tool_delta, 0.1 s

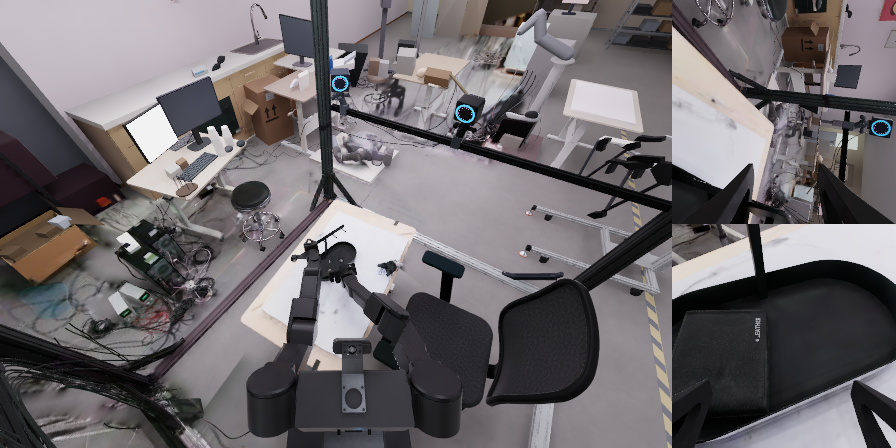R -8 1225 755, -29 54 79, 94 0 35, 99. L -161 1084 816, -26 31 91, -9 -95 30, 44. Camera 1276, -2 75 66, 100 2 0

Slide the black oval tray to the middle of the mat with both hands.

R501498502498495502500 L500494498501485505501
